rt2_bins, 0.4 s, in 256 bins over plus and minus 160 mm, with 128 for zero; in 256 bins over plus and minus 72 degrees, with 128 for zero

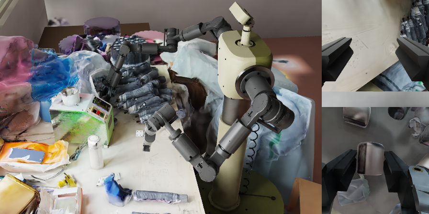R 680 -471 50, 41 11 -91, 48 -87 11, 35. L 463 140 204, 5 -66 -75, -16 -74 65, 58. Camera 533 1500 1315, -8 -82 -56, -99 10 0

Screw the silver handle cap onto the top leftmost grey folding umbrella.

0 96 143 185 131 126 137 152 131 52 152 100 125 128 69
